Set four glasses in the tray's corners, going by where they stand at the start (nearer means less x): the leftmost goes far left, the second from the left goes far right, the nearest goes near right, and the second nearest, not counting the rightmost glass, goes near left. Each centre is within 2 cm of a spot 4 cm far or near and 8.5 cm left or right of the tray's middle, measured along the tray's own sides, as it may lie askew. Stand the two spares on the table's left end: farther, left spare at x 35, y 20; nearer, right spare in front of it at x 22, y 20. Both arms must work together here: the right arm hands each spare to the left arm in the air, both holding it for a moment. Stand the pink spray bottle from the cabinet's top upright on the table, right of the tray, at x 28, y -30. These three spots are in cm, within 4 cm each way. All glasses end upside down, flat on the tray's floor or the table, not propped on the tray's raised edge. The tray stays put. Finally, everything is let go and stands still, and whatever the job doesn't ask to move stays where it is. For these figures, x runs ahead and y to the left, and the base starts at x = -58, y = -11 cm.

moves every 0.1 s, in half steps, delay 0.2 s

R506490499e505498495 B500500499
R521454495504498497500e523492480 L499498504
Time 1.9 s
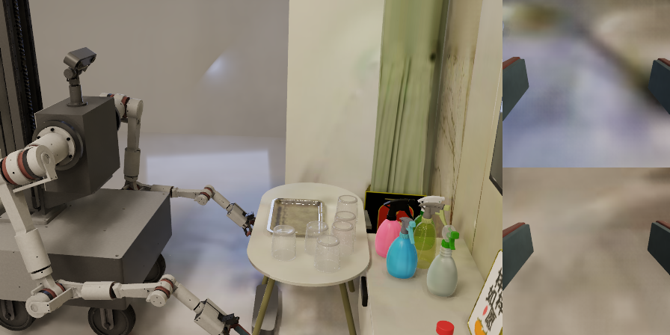C520 R498768581574566489483503401078e353728598 L515778781574567491486502401078e369730807 E500534

R538410496507494495500e543484463 L499500504
R548368497509492495500e563474446
R550334498509488493500e577464432
R541308506509482493500e583452422
R522292513507478493500e587438418
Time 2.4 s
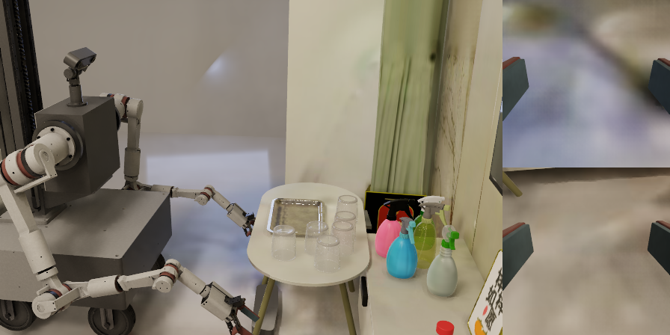C520 R506747582576565498490510401078e362724590 L515778781574567491486502401078e369730807 E500534

R501286518501474494500e584428414
R475294522497472496500e578418415
R453308521493472497500e568414419
R433332514488474500500e555412423
R422360508486476500500e544414431
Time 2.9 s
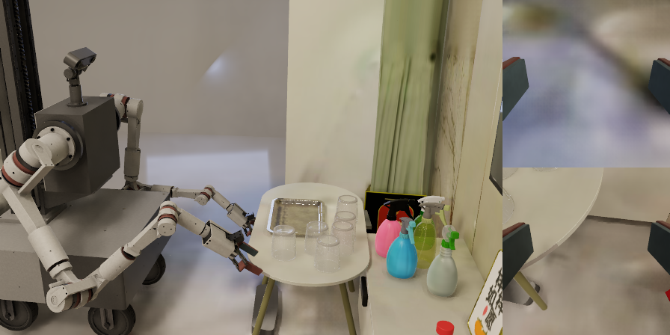C520 R504694590575562521515514402078e382707569 L515778781574567491486502401078e369730807 E500534

R421388502484480500500e531424441
R429416497484484502500e523434452
R445442494488490502500e515450465
R469466493492496501500e507470479
R491484493e503486491
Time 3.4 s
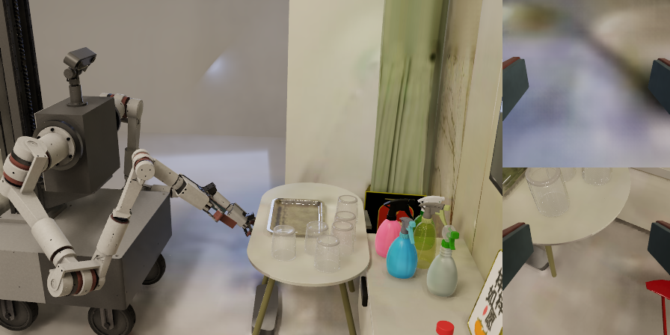C520 R485666593569567528535503406078e392688554 L515778781574567491486502401078e369730807 E500534

R499494494
R499498496
R499498496
R499498496
R501498496
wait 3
L503496504e503500504
L508488515498500502500e514498510
L518478528499500504500e527496520
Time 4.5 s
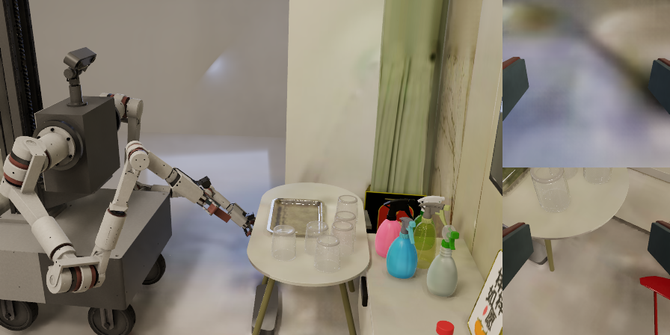C520 R481662593568568527537500407078e393684551 L515778781574567491486502401078e370730807 E500534

L530462540499500506500e543492528
L535446545497502507500e554488536
L540428549495504507500e562482545
L540414547495506507500e570476550
L539396543495510505500e573470554
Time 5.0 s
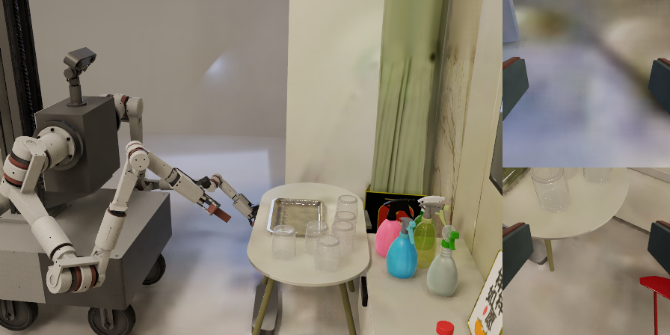C520 R481662593568568527537500407078e393684551 L520770790569572488485497401078e379728814 E500534

L532382536495516505500e576462557
L523366529494520503500e578454559
L511354521494524501500e574448561
L498348514496528501500e572442560
L486344512500532498500e567438556
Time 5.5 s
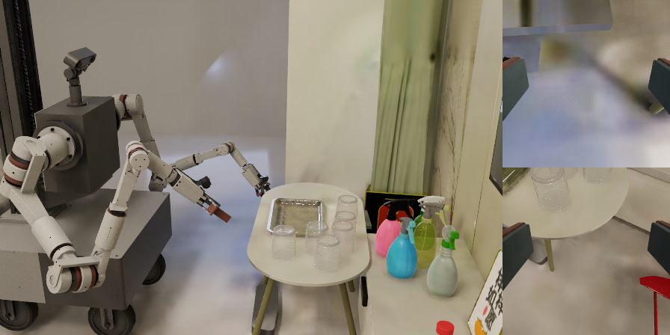C520 R481662593568568527537500407078e393684551 L526740798561575473471490405078e399718828 E500534

L473348510501534494500e557436556
L461356508503534493500e548436551
L453368509507532493500e543438546
L451384510507530491500e535442541
L451404510507528493500e526450535
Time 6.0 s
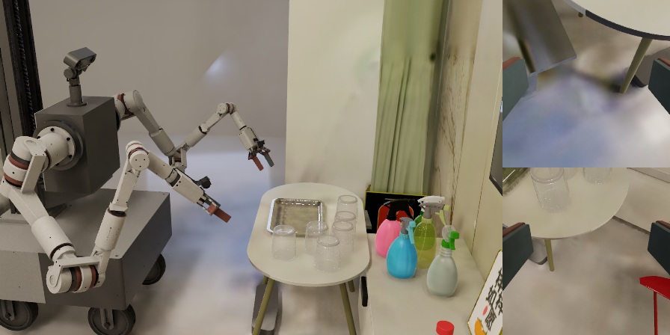C520 R481662593568568527537500407078e393684551 L518701800550574455441491419078e415702843 E500534

L457424509507522495500e521458529
L469446507505516495500e513470520
L483470505503508495500e506484511
L494488503e501494504
hold
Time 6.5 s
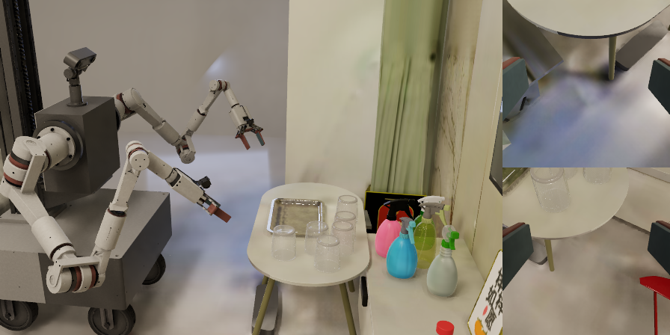C520 R481662593568568527537500407078e393684551 L506680802544574449425499434078e421691851 E500534

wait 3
B505501502
B510503503
B514504505
B517506505
B518506506
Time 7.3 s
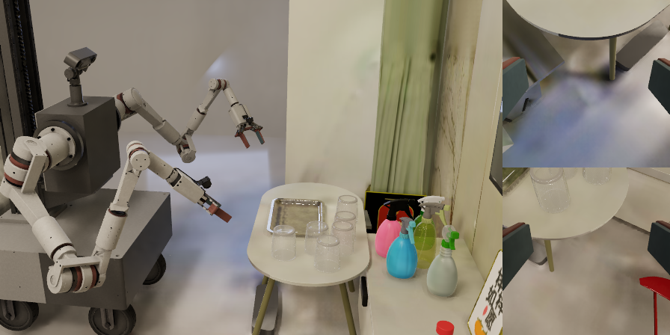C520 R482662593568568527537500407078e394684552 L507679802544574449425499434078e421690851 E500534

B518507507
B519507507
B519507507
B519507507
B518506507
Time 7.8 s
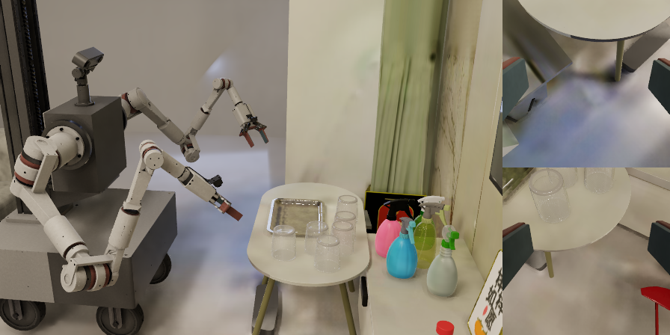C520 R490662596568568528538500408078e402684553 L511679805545574450426499433078e425690853 E500534

B518506506
B518506506
B518507506
B518507507
B518507507
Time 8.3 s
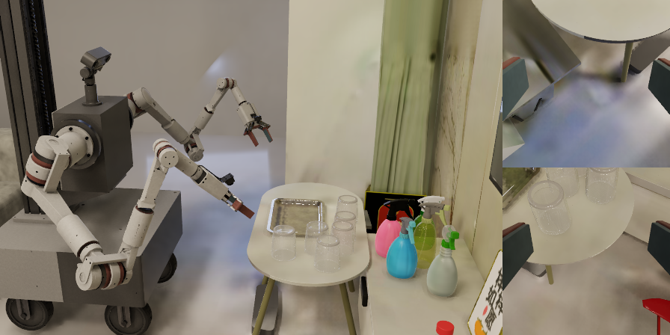C520 R498662599567568529540500408078e411684555 L516679809545574451427499432078e429690856 E500534

B519507507
B519506507
B519506507
B519506507
B518507507
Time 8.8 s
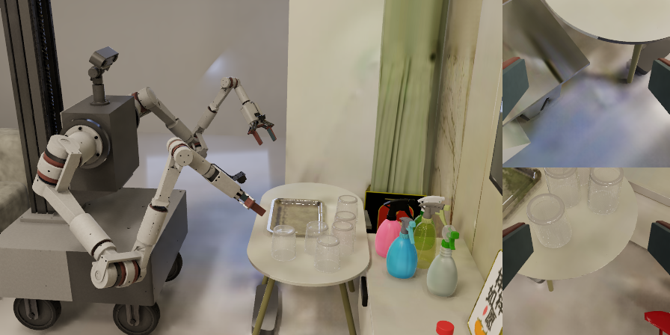C520 R506662603567568530541500409078e420684558 L521679813546574451428499430078e433690858 E500534

B518507507
B518507507
B518506506
B518506506
B518506507
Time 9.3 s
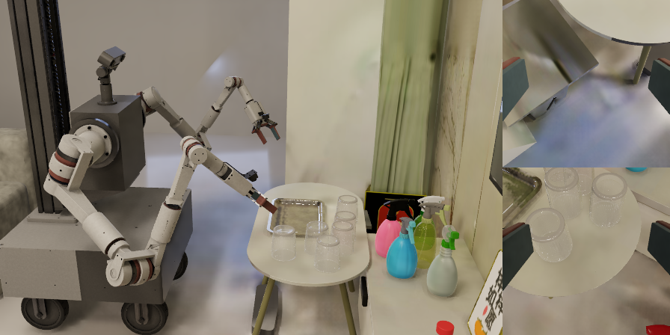C520 R513662606566568531543500410078e428684560 L525679817547574452429499429078e437690861 E500534

B519507507
B519507507
B519507507
B519507507
B518506507
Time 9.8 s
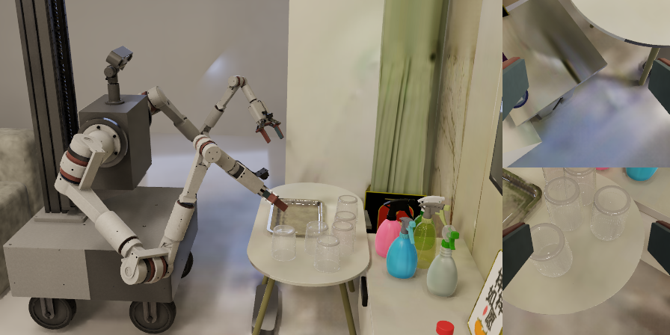C520 R521662610566568532544500410078e437684562 L529679821548574453430499428078e441690863 E500534

B518506506
B518506506
B518507507
B518507507
B519507507
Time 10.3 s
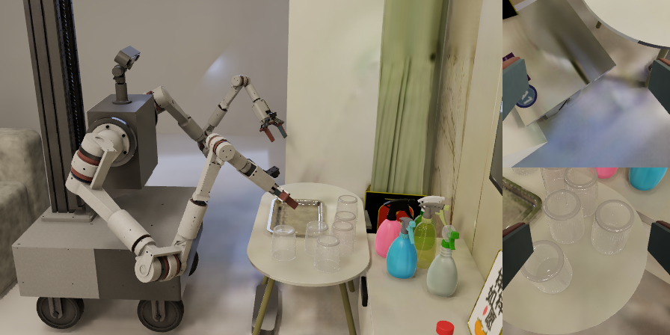C520 R529662614565568533546500411078e445684565 L534679825549574454432499427078e444690866 E500534

B519506507
B519506507
B519506507
B518507507
B518507507
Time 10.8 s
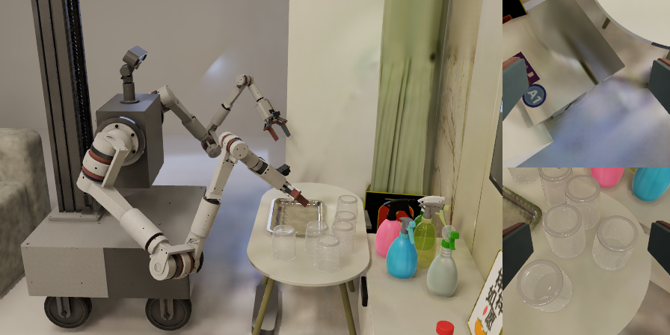C520 R537662618565568534547500412078e454684568 L538679829549574454433499426078e448690869 E500534

B518507506
B518506506
B519506507
B519506507
B519506507
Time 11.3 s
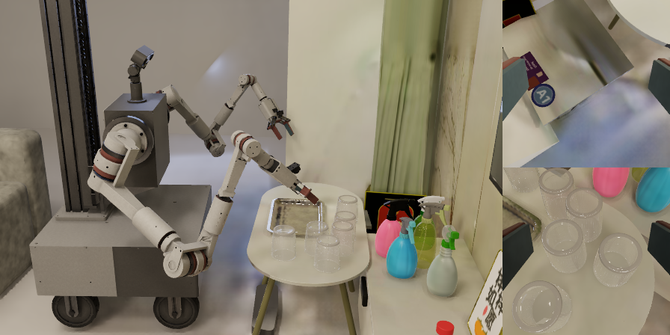C520 R544662622564568535548500413078e462684571 L542679833550574455434499425078e451690871 E500534

B514505505
B509504503
hold
hold
hold
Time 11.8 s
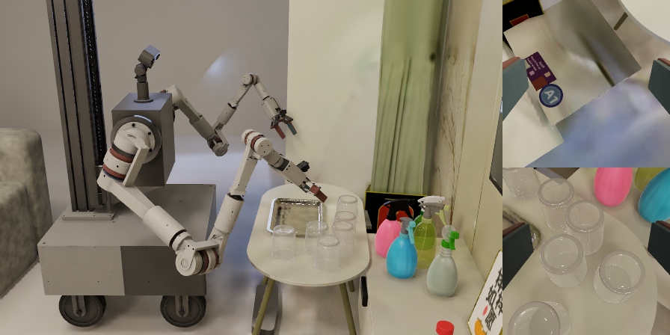C520 R550662626564568536550500413078e469685573 L546679837551574456435499424078e454690874 E500534

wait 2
R504516510500502500500e496514510
R514558532500508502500e492544536
R521602554498514504500e483572564
R513618568498516506500e473584580
R503606564500514504500e469576576
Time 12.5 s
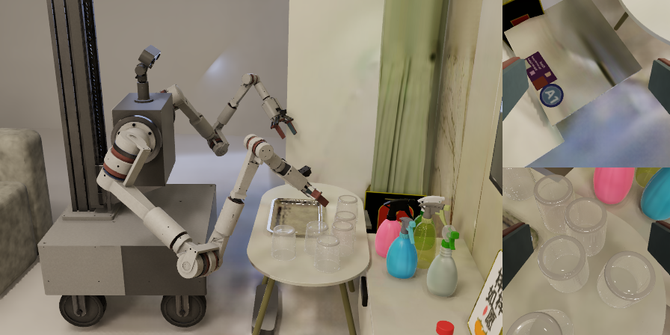C520 R553670630565569533545500411078e468690578 L546679837551574456435499424078e455690874 E500534

R497568544500508502500e475552552
R494528520e490520522
R498504506
hold
hold
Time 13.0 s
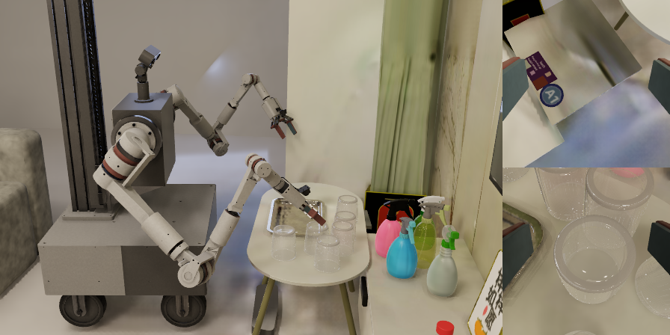C520 R554688641565571527537500407078e462704592 L546679837551574456435499424078e455690874 E500534

hold
R506508500
R510516498
R508520498
R504522498
R500526500
R500528500
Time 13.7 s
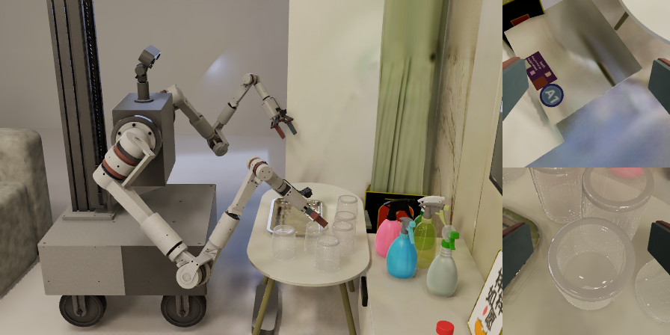C520 R555690641566570527537501407078e461705592 L546679837551574456435499424078e455690874 E500534

R500528500
R498518500
R498510498
R500508498
R500504500500500500460
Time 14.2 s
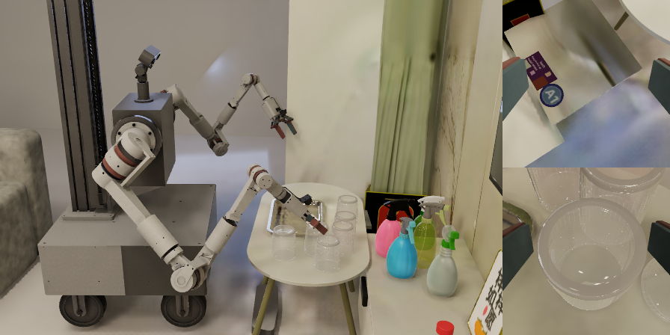C520 R555696641566570527537501407078e457708591 L546679837551574456435499424078e455690874 E500534

R500502500500500500460
R500500500500500500460
R500500500500500500460
R500500500500500500460
R500488500
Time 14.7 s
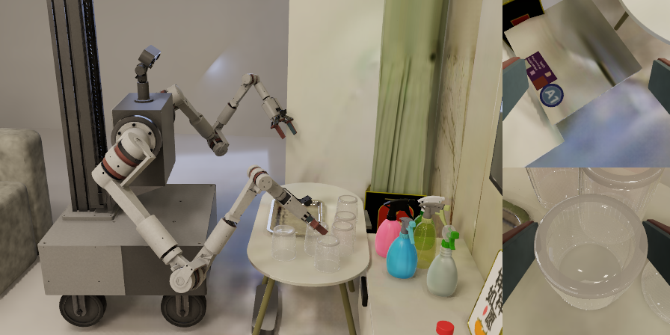C520 R556697641566570527537501407069e456708591 L546679837551574456435499424078e455690874 E500534

R500476500
R500472500
R502470500
R502470500
R502470500
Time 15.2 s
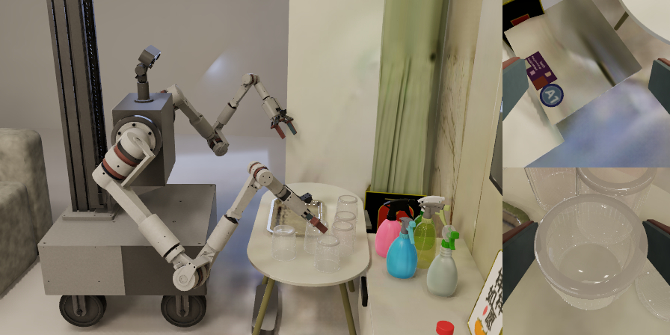C520 R555694640565571525536500407069e459706591 L546679837551574456435499424078e455690874 E500534

R500470500
R500478500
R502490502
hold
hold
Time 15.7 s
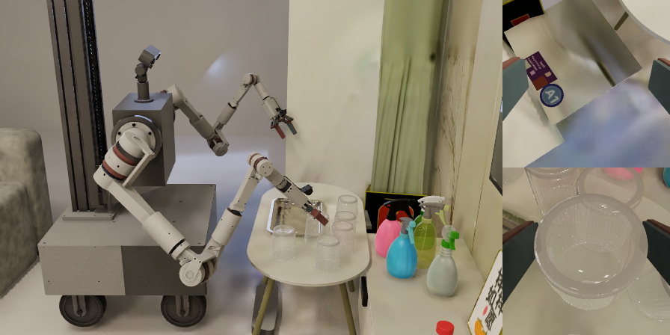C520 R556687640566571525536500407069e464703592 L546679837551574456435499424078e455690874 E500534

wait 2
R500502522500498500490e504502512
R495510586502488502490e517506548
R486514662502476504490e529510590
R471512720502468502490e536506624
R449502751502462500490e530502642
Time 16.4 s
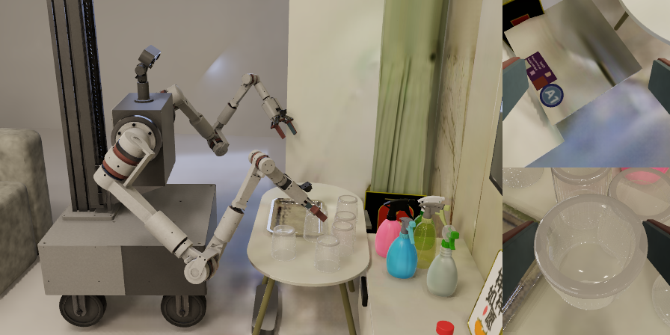C520 R555688652563571530542501409069e466703600 L546679837551574456435499424078e455690874 E500534

R427490753500462500490e524492648
R419482727498466498490e516486636
R424480681500470496490e505486608
R447486609500482496490e499492566
R478492540500494498490e500496526
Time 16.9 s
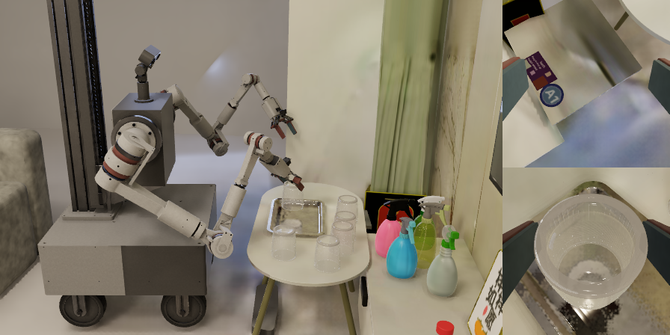C520 R538687714550571549569501427069e472702633 L546679837551574456435499424078e454690874 E500534

R496498508
hold
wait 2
R504508496
R508516494
R506522494
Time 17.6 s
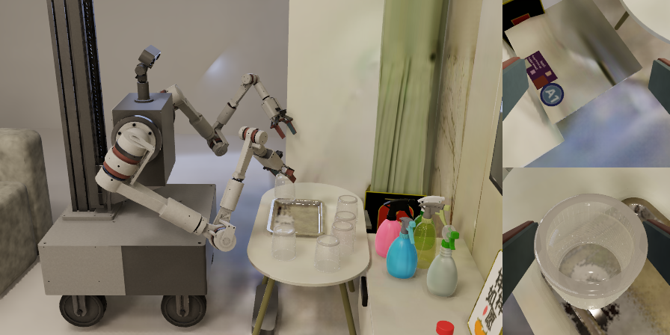C520 R534686724549570552573500431069e472702640 L546679837551574456435499424078e454690874 E500534

R502526496
R500528498
R500526500
R500526500
R498524500
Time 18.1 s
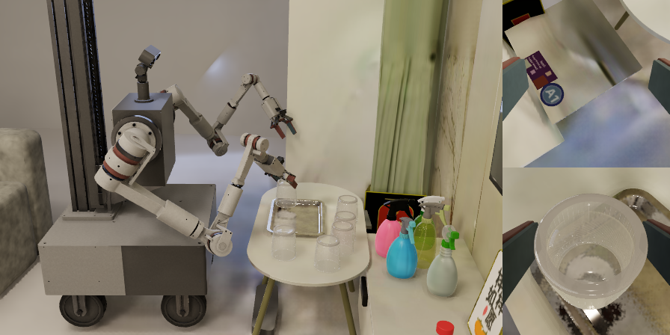C520 R535692723549570552573501431069e469705638 L546679837551574456435499424078e454690874 E500534

R498516500
R500508500
R500504500500500500514
R500502500500500500510
R500500500500500500509
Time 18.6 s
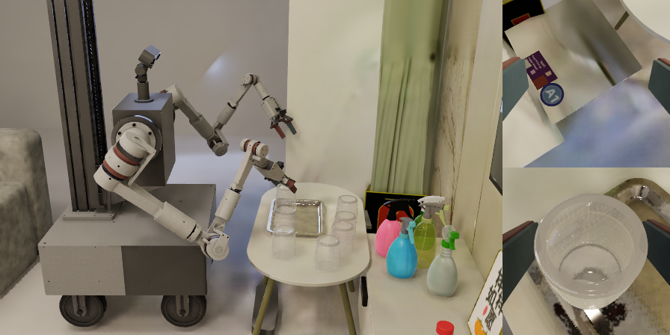C520 R535696724549570552573501431069e467708636 L546679837551574456435499424078e454690874 E500534

hold
hold
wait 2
R500488500
R500476500
R500472500
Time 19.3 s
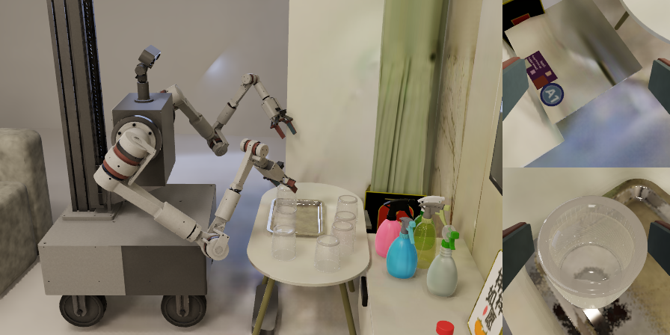C520 R535695723549570552572501431077e467707637 L546679837551574456435499424078e454690874 E500534

R500472500
R502472500
R502472500
R500482500
R500494502
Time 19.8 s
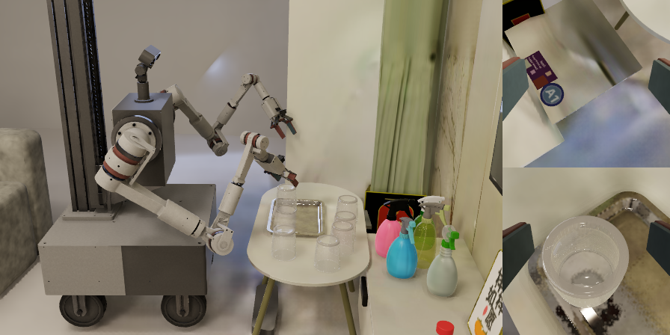C520 R536688723549570551572500431077e471704638 L546679837551574456435499424078e454690874 E500534

R500500500
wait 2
R504506482500500502500e498504486
R513518428504500506500e489518446
R521528358508500508500e473534396
R520532298510504508500e453540356
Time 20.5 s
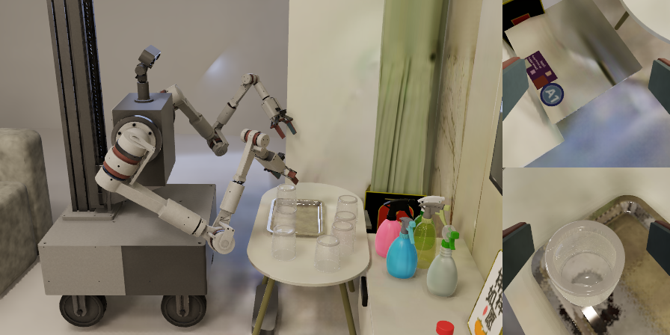C520 R536687720548570553573502431077e471703634 L545679837551574456435499424078e454690874 E500534

R506522262510506502500e433534331
R486506248506504496500e415522323
R466488256502504490500e407504331
R454474292498504486500e407490351
R455472344494502488500e425480385
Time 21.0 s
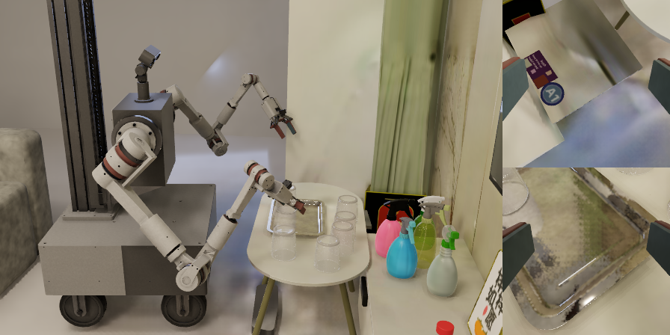C520 R536691664548566558573508432077e456710598 L545679838551574456435499424078e454690874 E500534

R469480406494500492500e455482430
R488492464e484492474
R498498492
hold
hold
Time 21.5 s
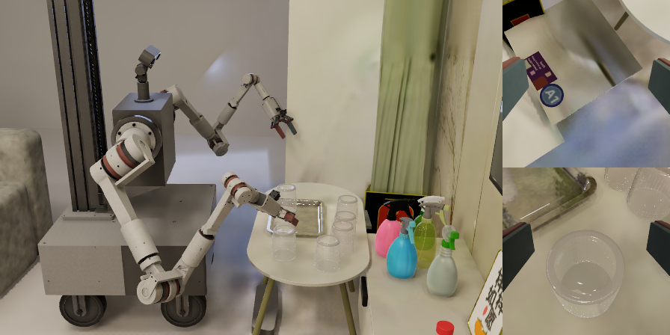C520 R528686634554564555572500430077e441708575 L546679837551574456435499424078e455690874 E500534

hold
R498510504
R496520506
R496526504
R498528502
R498528502
R498528500
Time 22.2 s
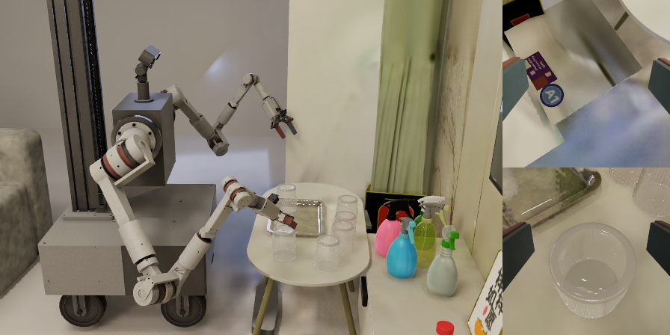C520 R527690636553564556573500431077e438710576 L546679837551574456435499424078e455690874 E500534

R500526500
R500524500
R498516500
R500510500
R500508500
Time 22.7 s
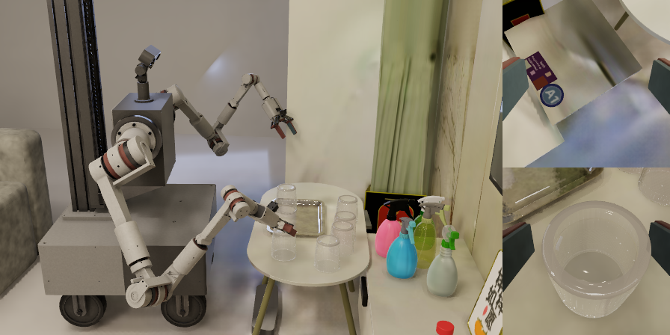C520 R527696636553564556573500431077e432713576 L546679837551574456435499424078e455690874 E500534

R500504500500500500460
R500500500500500500460
R500500500500500500460
R500500500500500500460
R500500500500500500460
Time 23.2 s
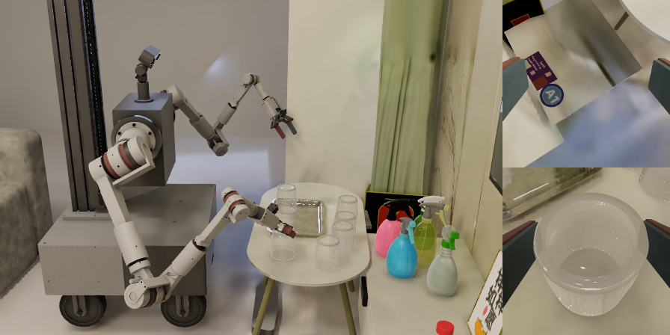C520 R527697636553564556573500431067e431713577 L546679837551574456435499424078e455690874 E500534

R500488500
R500476500
R500472500
R502470500
R502470500
